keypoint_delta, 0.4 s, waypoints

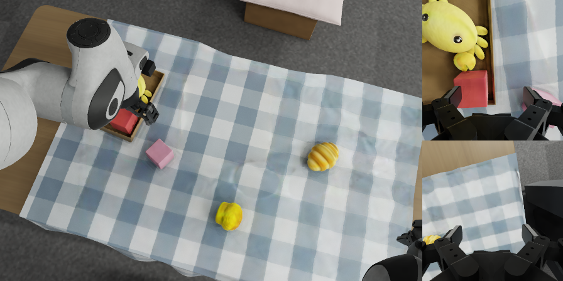R 313 660 8, 0 100 0, -46 0 -89, 85. L -191 825 364, 2 100 0, 90 -2 -44, 85. Camera 903, 0 94 34, 100 0 0

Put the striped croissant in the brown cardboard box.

L667497452503500499511497532
